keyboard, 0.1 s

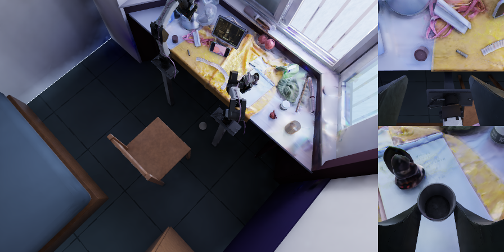R 438 1542 769, 90 36 26, 29 -1 -96, 45. L -25 1340 1225, 32 89 32, 70 1 -71, 87. Camera 1650, 0 96 29, 100 0 0

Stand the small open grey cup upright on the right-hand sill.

R> d1 x45
